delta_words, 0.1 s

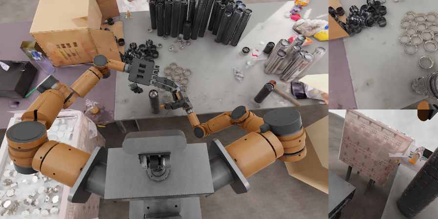R -23 1050 605, -95 25 -20, 13 -29 -95, 150, tips -94 -45 167, -184 -207 116, -160 -231 111, -37 -90 43, -19 -109 35. L -104 943 638, -3 98 21, 92 -6 38, 151, tips -95 46 167, -183 208 115, -159 232 111, -37 91 43, -18 109 35. Camera 1251, -2 89 45, 100 2 0

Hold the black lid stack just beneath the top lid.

R left 5 down 6 away 15 ccw 2 tipright 1t500500500i500500500m500500500r500500500l500500500 L right 0t500500500i500500500m500500500r500500499l500500500
